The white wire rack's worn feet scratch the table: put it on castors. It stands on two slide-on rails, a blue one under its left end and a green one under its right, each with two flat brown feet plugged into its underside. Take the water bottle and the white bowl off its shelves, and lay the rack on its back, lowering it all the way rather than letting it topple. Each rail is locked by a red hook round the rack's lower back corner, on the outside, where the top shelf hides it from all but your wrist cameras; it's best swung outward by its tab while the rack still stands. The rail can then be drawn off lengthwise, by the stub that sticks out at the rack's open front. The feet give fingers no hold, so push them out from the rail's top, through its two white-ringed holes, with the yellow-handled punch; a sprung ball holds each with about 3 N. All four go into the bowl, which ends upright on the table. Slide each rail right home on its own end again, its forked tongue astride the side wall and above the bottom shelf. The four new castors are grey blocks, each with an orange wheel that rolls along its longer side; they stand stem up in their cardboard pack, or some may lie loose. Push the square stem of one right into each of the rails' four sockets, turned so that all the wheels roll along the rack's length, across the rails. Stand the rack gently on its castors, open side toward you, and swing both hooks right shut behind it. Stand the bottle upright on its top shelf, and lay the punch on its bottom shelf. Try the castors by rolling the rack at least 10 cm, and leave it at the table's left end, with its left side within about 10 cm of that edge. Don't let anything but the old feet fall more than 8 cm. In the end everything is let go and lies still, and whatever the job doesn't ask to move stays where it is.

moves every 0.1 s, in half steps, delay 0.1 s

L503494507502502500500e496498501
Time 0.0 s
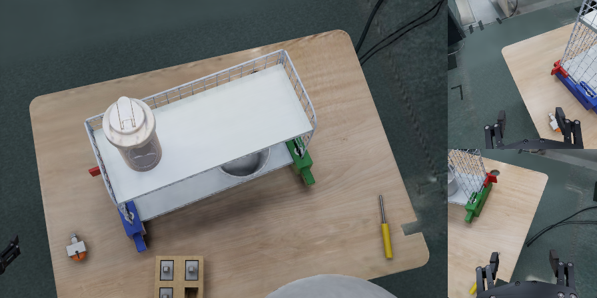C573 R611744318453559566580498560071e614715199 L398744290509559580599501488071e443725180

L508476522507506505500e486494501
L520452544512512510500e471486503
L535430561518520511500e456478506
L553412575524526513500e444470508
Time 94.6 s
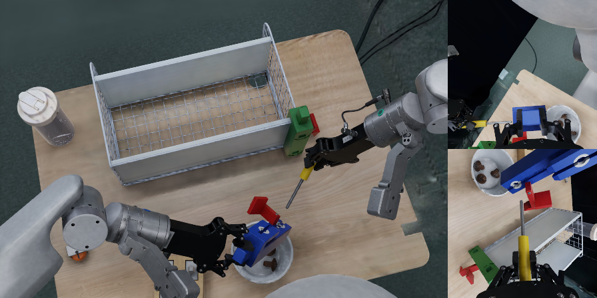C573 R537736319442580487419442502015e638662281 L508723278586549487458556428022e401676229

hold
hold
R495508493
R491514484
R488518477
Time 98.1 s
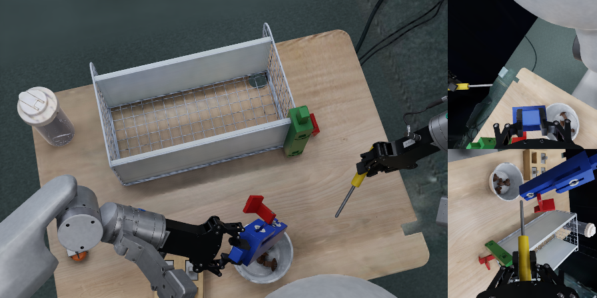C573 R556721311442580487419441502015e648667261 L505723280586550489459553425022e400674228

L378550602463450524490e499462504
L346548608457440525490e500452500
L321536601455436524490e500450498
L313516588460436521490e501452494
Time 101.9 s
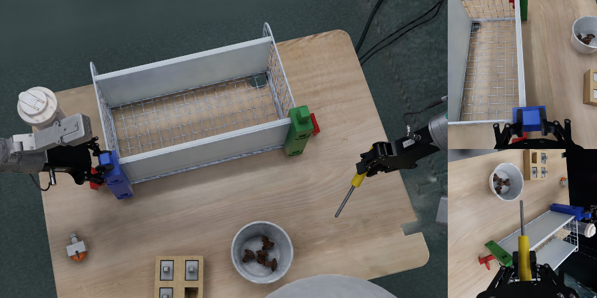C573 R556721311442580487419442502015e648667261 L444756327569571517525498403022e408669249

L502514500
L502514500
L502510500
L500506498
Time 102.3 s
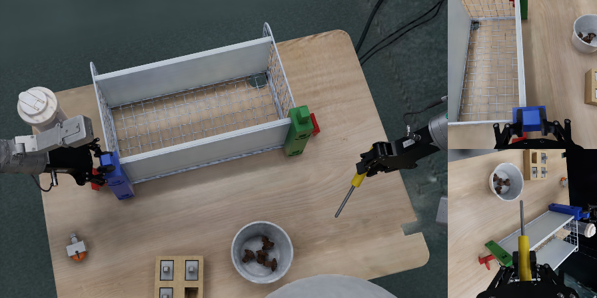C573 R556721311442580487419442502015e648667261 L444757327569571517525499403022e408670249

L500506498
L500506498
L500506498
L500506498
L500506498
L500506500
L500506500
L500506498
L500506498
L500506498
L500506498500500502521
L500506498500500502521
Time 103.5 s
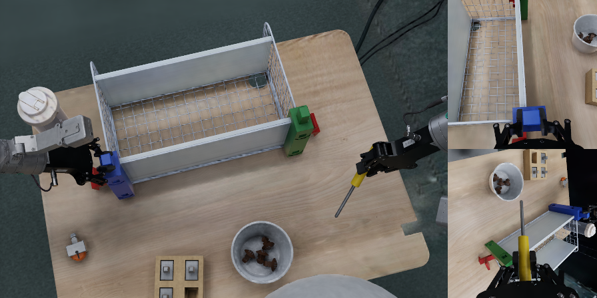C573 R556721311442580487419442502015e648667261 L444757327569570517525499403022e408670250

L500504498498500502518
L498504498498500502505
L500502500
hold
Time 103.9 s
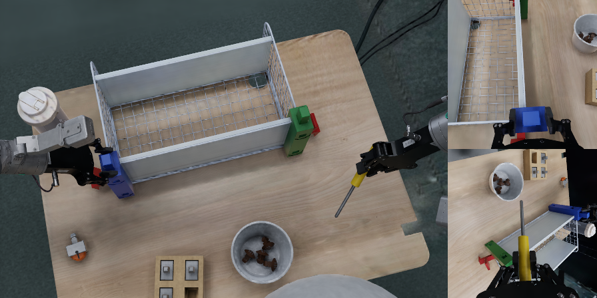C573 R556721311442580487419442502015e648667261 L445758327568571517526498403041e408669249

hold
L483460495
L467418492
L454406494502498500518
L452416493502500500518
L470452497502500500512
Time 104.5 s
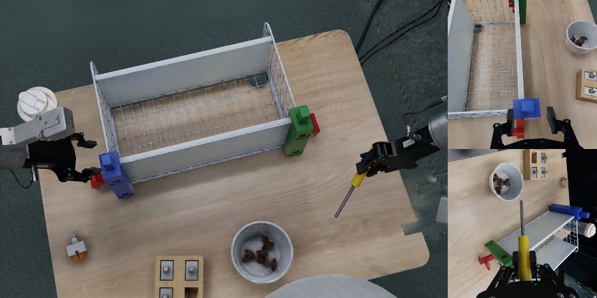C573 R556721311442580487419442502015e648667261 L438744325568571516525497403052e406664245

L489482502
hold
hold
hold
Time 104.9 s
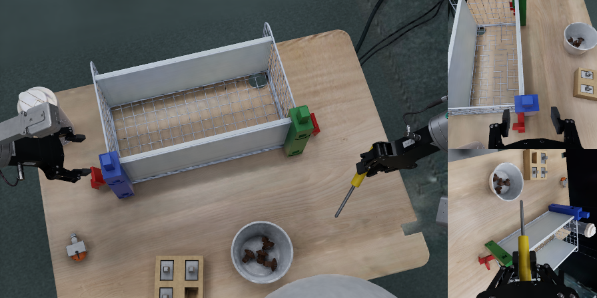C573 R556721311442580487419442502015e648667261 L436739325569571517525498403058e405662243

hold
R500504498496502501490e500500500
R498516498485508505490e499498506
R494534497468516510490e495498515
R494552497455524514490e491498525
R498570500445532514490e490502531
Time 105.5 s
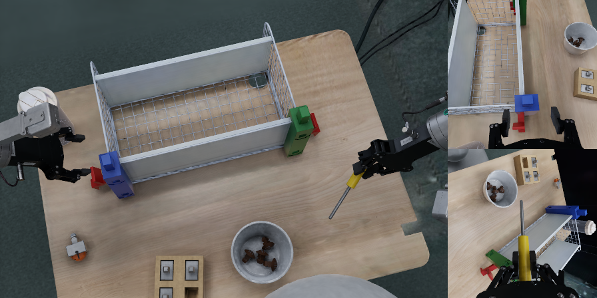C573 R555724311435574481424438517015e647666263 L436739325568571517525498403058e405662243

R507590505437542513490e487508536
R516612511433550508490e485516540
R530636514434554504490e483524540
R545654510437558499490e481534539
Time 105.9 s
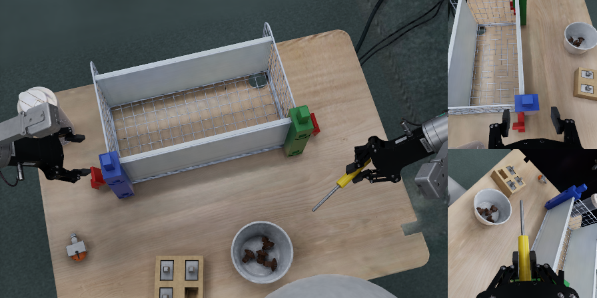C573 R556741315421556476444448564015e644668270 L436739325568571517525498403059e405662243

R563670501441560491490e482540533
R577674490448556486490e481546525
R585670479456552484490e482550519
R587656467465544481490e486548512
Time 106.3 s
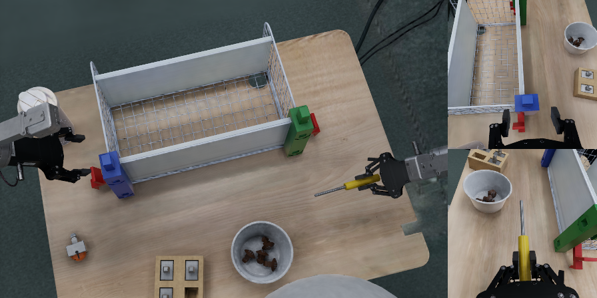C573 R568772318416553492478480596015e641676276 L436739325568571517525498403059e405662243

R583632458471536480490e489542504
R568598464479526484490e492532501
R544560471488514490490e494522499
R517526485494506497490e498510500
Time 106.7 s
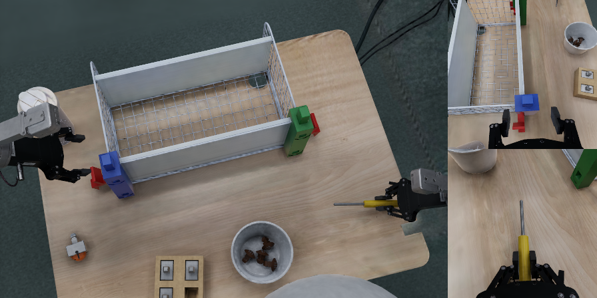C573 R583795313421562501500498600015e639683277 L436739325568571517525498403059e405662243

R503508492
R501502496
R501502496
R501500496
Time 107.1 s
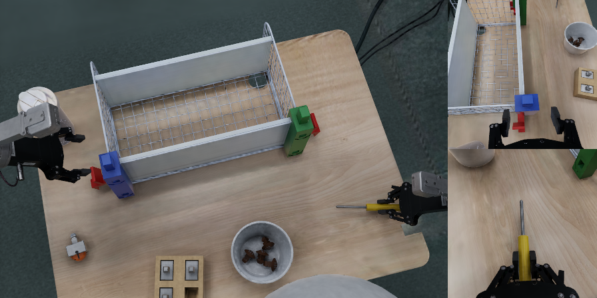C573 R584797312422562502502500600015e638684277 L436739325568571517525498403059e405662243

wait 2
R501512496
R503524496
R503532496
R501530496498498498490
R499518496498498498521
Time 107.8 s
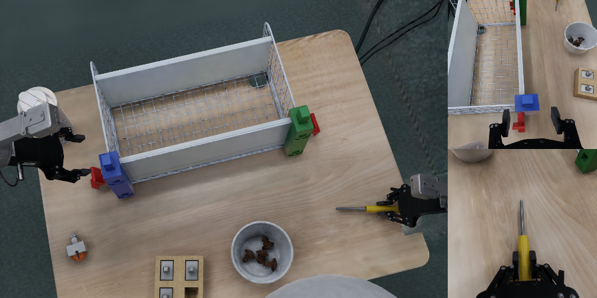C573 R584801312422562501502500600015e636687279 L436739325568571517525498403059e405662243

R498506498500500500521
R502502498500500500517
hold
hold
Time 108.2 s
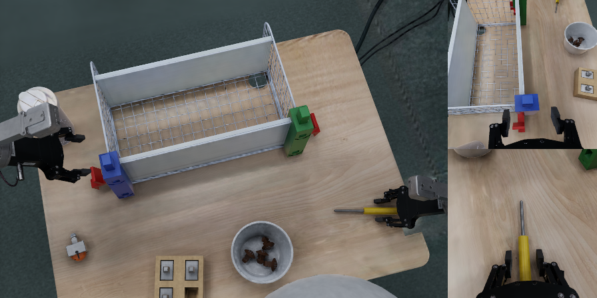C573 R584803312422563501501500600034e636688279 L436739325568571517525498403059e405662243

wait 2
R518454499
R537408499
R553400510502504500526
R553412512504504501526
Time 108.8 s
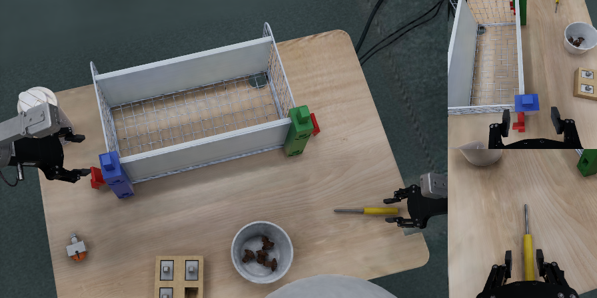C573 R589793310422563499500502600039e640681275 L436739325568571517525498403059e405662243

R531450510504502499517
R513482508
R497496504
hold
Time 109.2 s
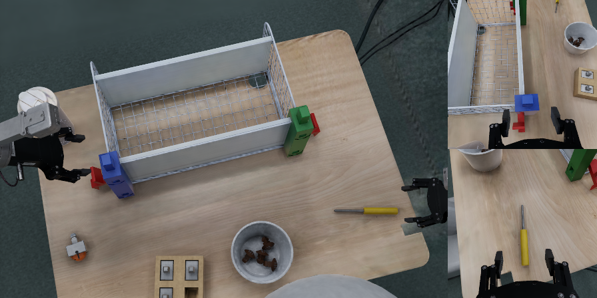C573 R594784311422563501501500600060e644675269 L436739325568571517525498403059e405662243

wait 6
L500510490e497502493
L505532464499504506500e489508474
L510552435498508510500e480514452
L518552424501510508500e478516441
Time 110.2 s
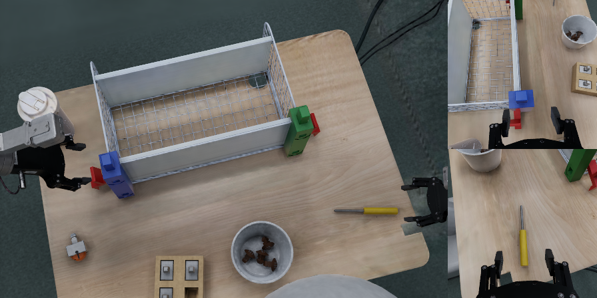C573 R594784311422563501501500600060e644674269 L436744320566574515523499403059e403663239

L517542432502508509500e482514442
L514524456503506507500e489510459
L510508481e495504483
L505500497
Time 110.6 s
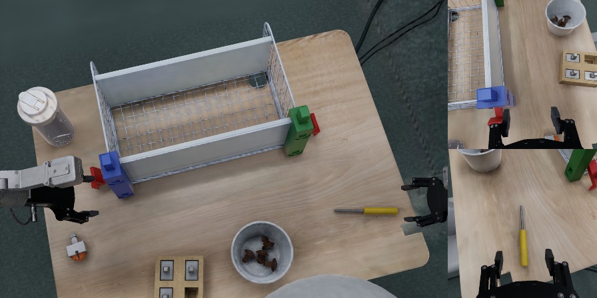C573 R594784311422563501501500600060e644674269 L439751308562577513518502402059e400665230

hold
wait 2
L515526484498502502500e500508500
L555584445493510507500e498524498
L603638393490520510500e499544494
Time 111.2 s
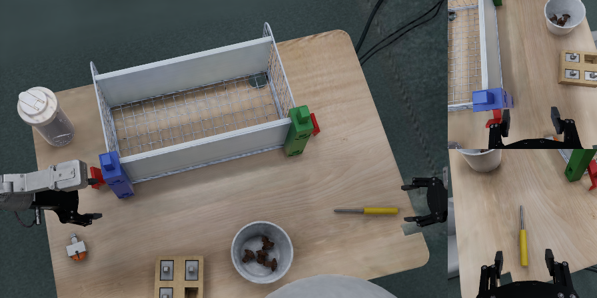C573 R594784311422563501501500600060e644674269 L441756306561579512517502401059e400667229

L636646358492524509500e500552488
L635610360498524502500e501548486
L597560402500518498500e500532488
L544522457500506498500e501514494
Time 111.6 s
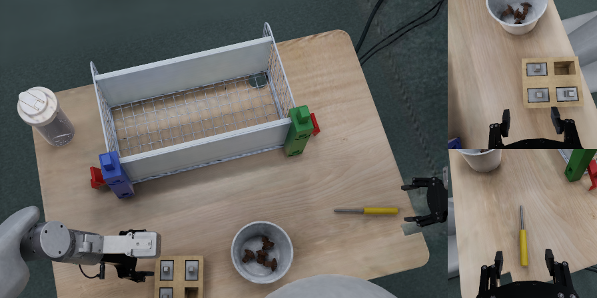C573 R594784311422563501501500600060e644674269 L464781282557582501501500400059e400675228

L510504492
hold
hold
hold
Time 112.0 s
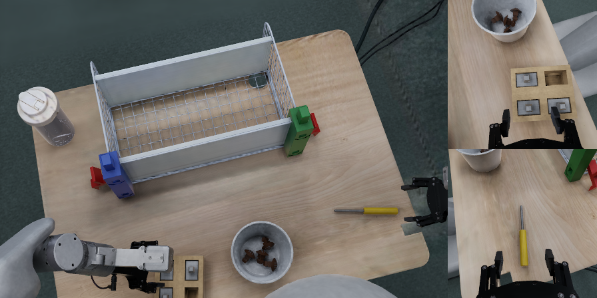C573 R594784311422563501501500600060e644674269 L468782279557582500500501400059e400677227

L508530499498500500474
L516558499498500500474
L523570496498500500482
L515542495
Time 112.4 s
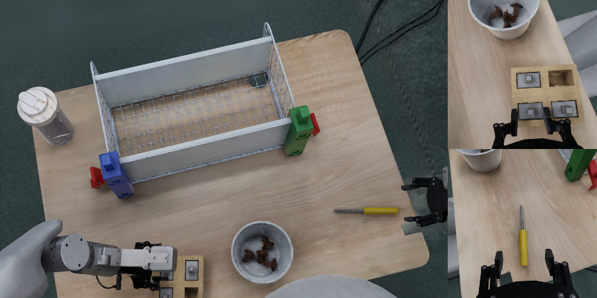C573 R594784311422563501501500600060e644674269 L469789280557582501501500400035e402679231

L507514495498502500466
L502502500500502498466
L502500500500500498478
L500500498500500500489
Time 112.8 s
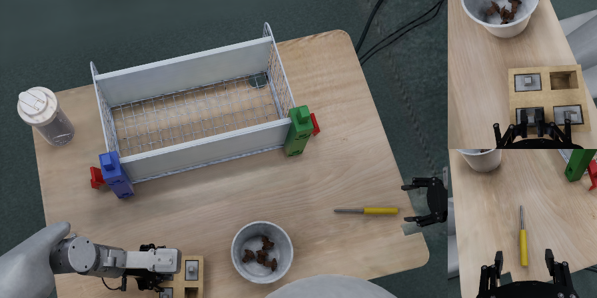C573 R594784311422563501501500600060e644674269 L470793279558582500500500400012e403682233

L500502498500500500489
L502500500500500500489
L502472500
L502442500
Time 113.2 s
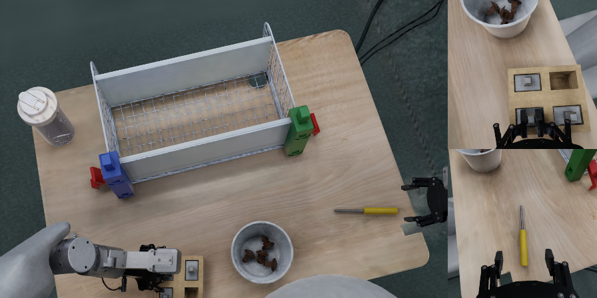C573 R594784311422563501501500600060e644674269 L471793279558582500500500400012e403682233

L501426504
L501426506
L501456506
L501484504
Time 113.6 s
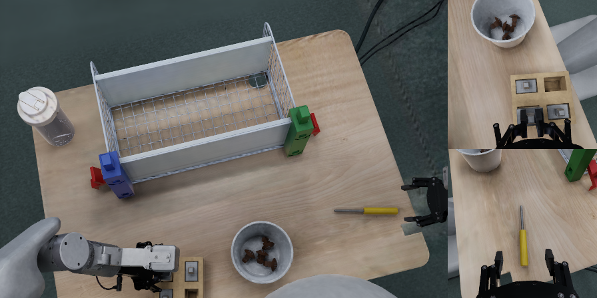C573 R594784311422563501501500600060e644674269 L470780279557582500500499400012e400676227

hold
hold
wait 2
L512492502499500494490e502502502
L541472508498500477490e501510504
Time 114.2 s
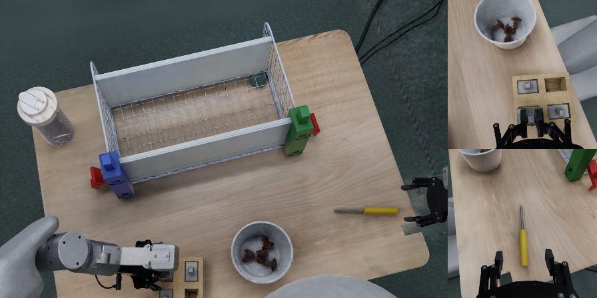C573 R594784311422563501501500600060e644674269 L471778279558581500500500400012e400676226

L572446517499498459490e503522507
L590420529502496445490e505530505
L590398541506494436490e507534505
L575386548510492435490e507536505
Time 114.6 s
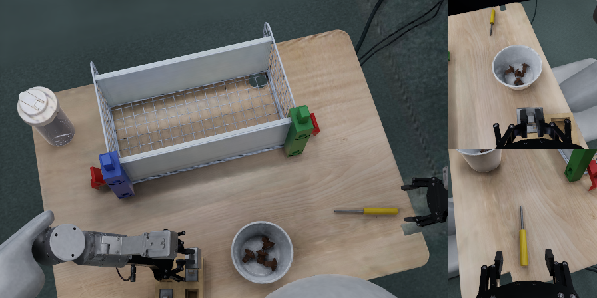C573 R594784311422563501501500600060e644674269 L486764284582558502503500400012e401680227

L550392548513492441490e508534501
L529412542513492454490e506528501
L513448527507492471490e504518501
L504482509502496490490e502508498
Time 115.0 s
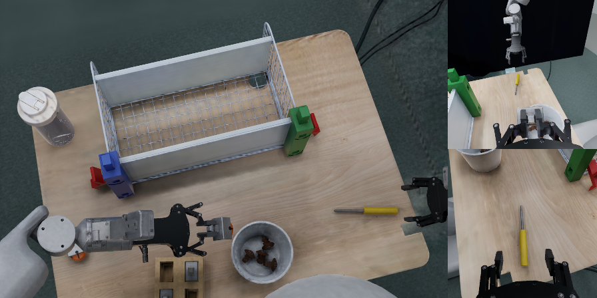C573 R594784311422563501501500600060e644674269 L496743293597523511510506401012e402685227

hold
hold
hold
hold
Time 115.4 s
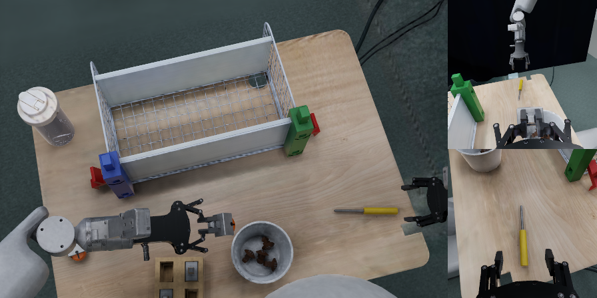C573 R594784311422563501501500600060e644675269 L496742294597520512511506401012e402686227

R443494502502496511500e494512513
R299470496507484538500e474540540
R145418463507474570500e451578566
R246434455501482551500e463560546
R252394420495484558500e455568534
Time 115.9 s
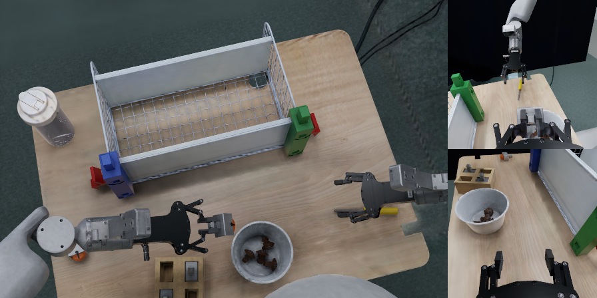C573 R551774310408538496493494600060e639683276 L496742294597520512511506401012e402686227

R235340413495490572500e446584531
R313376421492488553500e457562523
R414430450493496529500e476536508
R463468481496500513500e489518502
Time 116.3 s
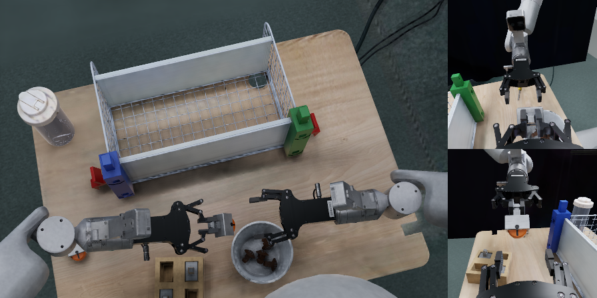C573 R511751298401502490490493599060e631695282 L496742294597520512511506401012e402686227

R479482484497498506500
hold
hold
hold
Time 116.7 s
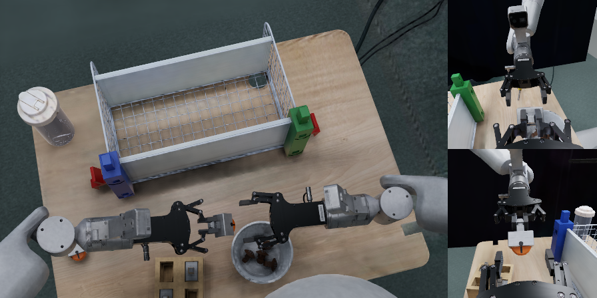C573 R508747295401498490490494599060e630697282 L496742294597520512511506401012e402686227

hold
R492500497500498502500
R487498496
R483498495
R482498497
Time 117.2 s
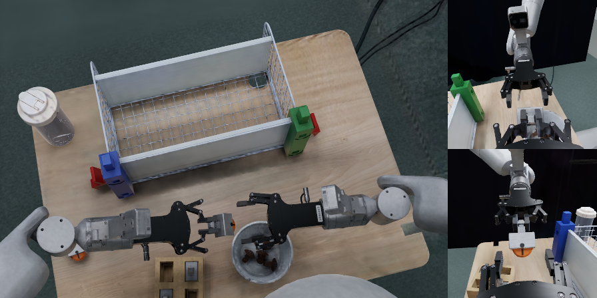C573 R506747295401497489489494599060e629697282 L496742294597520512511506401012e402686227

R483498495
R485496495
R489496496502500502500
R489498496
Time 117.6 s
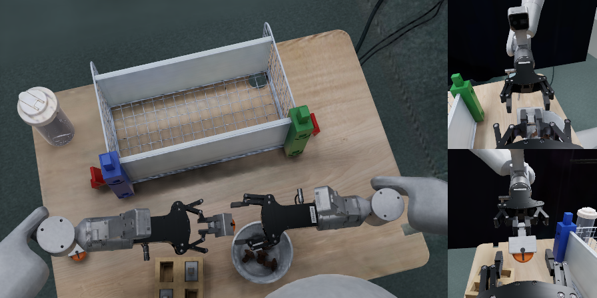C573 R504747295401497489489494599060e628698283 L496742294597520512511506401012e402686227

R489498496
R490498498
R490498498
R488498498
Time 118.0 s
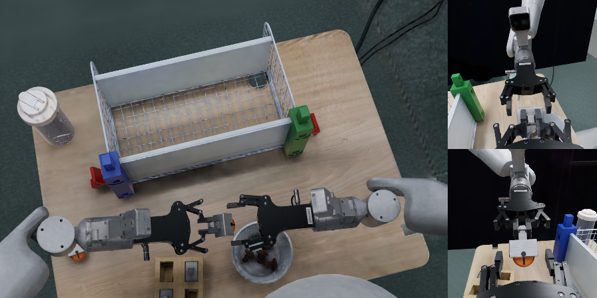C573 R502747294401497489490493599060e627699283 L496742294597520512511506401012e402686227

R489498496
R488498498
R490498498
R490498498
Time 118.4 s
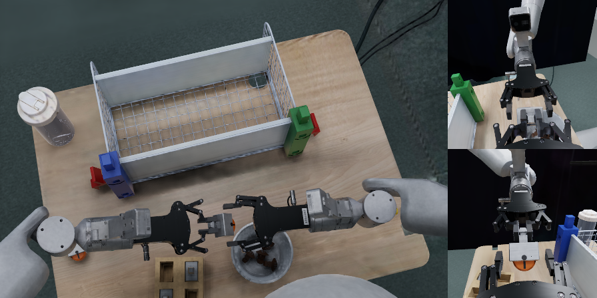C573 R500747294401497489490493599060e626700284 L496742294597520512511506401012e402686227

R490498498
R488498498500498502500
R490498498
R494498499500500502460
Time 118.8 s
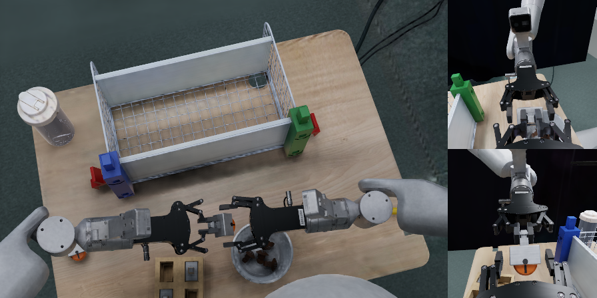C573 R498747293401496489489493599060e625701284 L496742294597520512511506401012e402686227

R498498500500500500460
R498498500500500500460
R498498500500498500461
R498498500500498500461
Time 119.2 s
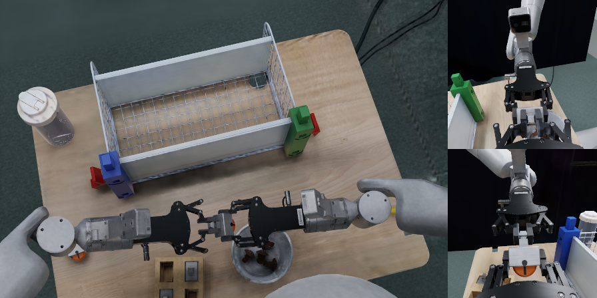C573 R498747294401496489489493599040e625701284 L496742294597520512511506401012e402686227

R498498500500500500461
R498500498
hold
hold
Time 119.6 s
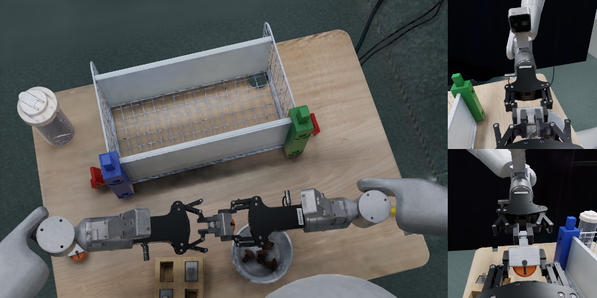C573 R498747294401496489489493599040e625701284 L496742294597520512511506401012e402686227

hold
L502500500500500498522
L502500500500500498522
L500500500500500500519
L500498502500500500505
